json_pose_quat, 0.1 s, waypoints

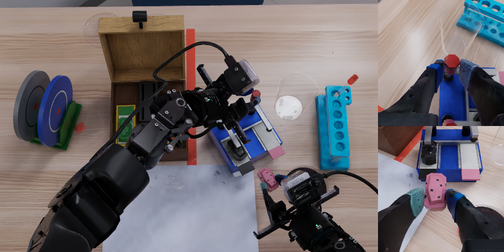R 238 -142 81, 77 42 -49, 47 -88 -2, 24. L 393 -115 122, 40 -75 -52, -88 -47 -1, 16. Camera 29 10 901, 36 0 -93, -1 -100 0
{"right": {"position": [0.238, -0.142, 0.081], "rotation": [0.129, -0.838, -0.205, -0.489], "gripper": 0.024}, "left": {"position": [0.393, -0.115, 0.122], "rotation": [0.250, 0.747, -0.451, 0.420], "gripper": 0.016}}

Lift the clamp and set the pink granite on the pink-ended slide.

{"right": {"position": [0.274, -0.156, 0.086], "rotation": [0.120, -0.834, -0.205, -0.499], "gripper": 0.013}, "left": {"rotation": [0.255, 0.747, -0.447, 0.422], "gripper": 0.010}}
